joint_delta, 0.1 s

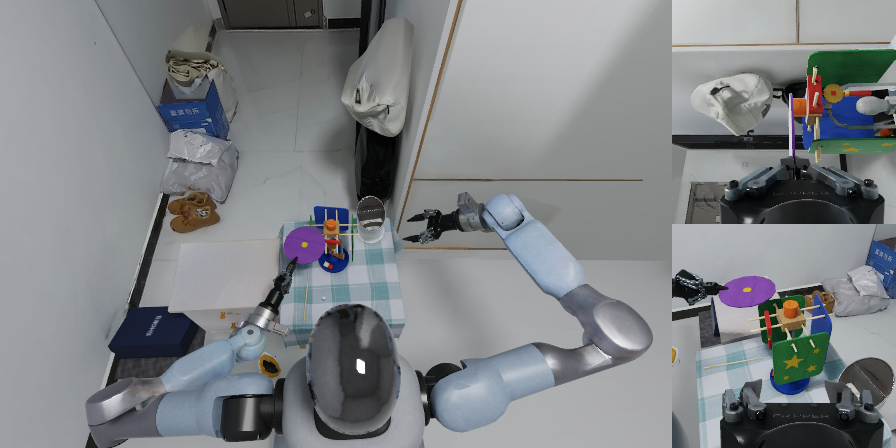R joints 65 16 -96 95 66 -19 -56, 497 -220 364, 26 72 -64, 94 -34 0, 69. L joints 55 -18 22 -124 35 24 -31, 457 142 280, 89 -46 6, 6 -2 -100, 3. Camera -81 20 1327, 54 -1 -84, -5 -100 -2

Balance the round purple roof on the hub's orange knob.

R500500500500500500500501 L452455496484519528584497
